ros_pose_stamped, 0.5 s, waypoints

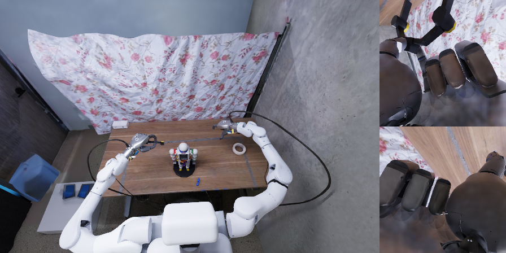R 661 -263 274, 15 9 -98, -91 -37 -17, 84, tips -56 -108 237, -59 -207 243, -20 -140 138, -1 -142 133, 16 -149 128. L 521 196 384, 42 -46 -79, 88 -3 48, 13, tips -80 151 210, -81 178 216, -43 152 124, -25 150 119, -8 162 111. Camera -118 13 1284, 65 -4 -76, -6 -100 1
right_pose: {position: {x: 0.6612, y: -0.2633, z: 0.2741}, orientation: {x: -0.825, y: 0.557, z: -0.038, w: 0.080}}
right_gripper: {position: 0.0840}
right_thumb: {thumb_x: -0.0562, thumb_y: -0.1082, thumb_z: 0.2373}
right_index: {index_x: -0.0594, index_y: -0.2074, index_z: 0.2428}
right_middle: {middle_x: -0.0196, middle_y: -0.1400, middle_z: 0.1380}
right_ring: {ring_x: -0.0009, ring_y: -0.1418, ring_z: 0.1332}
right_little: {little_x: 0.0161, little_y: -0.1493, little_z: 0.1280}
left_pose: {position: {x: 0.5208, y: 0.1958, z: 0.3839}, orientation: {x: 0.717, y: 0.616, z: 0.010, w: 0.327}}
left_gripper: {position: 0.0130}
left_thumb: {thumb_x: -0.0797, thumb_y: 0.1506, thumb_z: 0.2101}
left_index: {index_x: -0.0809, index_y: 0.1777, index_z: 0.2159}
left_middle: {middle_x: -0.0429, middle_y: 0.1524, middle_z: 0.1240}
left_ring: {ring_x: -0.0250, ring_y: 0.1501, ring_z: 0.1186}
left_little: {little_x: -0.0085, little_y: 0.1617, little_z: 0.1114}

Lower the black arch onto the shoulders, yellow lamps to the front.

right_pose: {position: {x: 0.6614, y: -0.2631, z: 0.2744}, orientation: {x: -0.825, y: 0.557, z: -0.038, w: 0.080}}
right_gripper: {position: 0.0859}
right_thumb: {thumb_x: -0.0560, thumb_y: -0.1088, thumb_z: 0.2375}
left_pose: {position: {x: 0.5512, y: 0.0563, z: 0.4249}, orientation: {x: 0.670, y: 0.615, z: -0.190, w: 0.369}}
left_gripper: {position: 0.0000}
left_thumb: {thumb_x: -0.0800, thumb_y: 0.1501, thumb_z: 0.2103}
left_index: {index_x: -0.0809, index_y: 0.1776, index_z: 0.2159}
left_middle: {middle_x: -0.0428, middle_y: 0.1524, middle_z: 0.1241}
